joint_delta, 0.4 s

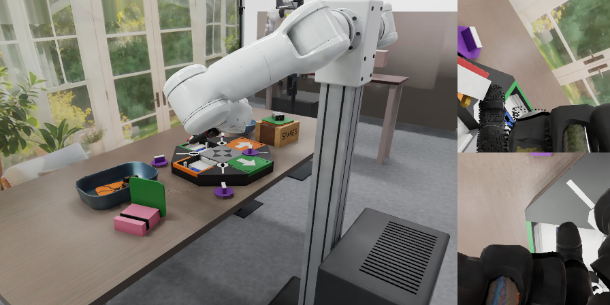R joints -21 -42 6 -81 -47 -36 18, 519 -170 158, -20 -12 -97, -67 -71 22, 22, tips -6 -139 193, 4 -155 186, 0 -131 118, 8 -123 102, 20 -127 101. L joints 38 -33 4 -120 128 -12 -34, 442 139 159, 71 55 -45, 56 -82 -11, 48, tips -43 128 193, -24 182 190, -19 132 96, -3 134 89, 8 132 78. Camera -325 938 550, 56 -73 -38, -79 -61 0

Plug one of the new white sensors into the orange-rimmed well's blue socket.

R500437534502616525641502t501500500i500501499r500500500l500500500 L507397506519549410417452t500500500i500500500
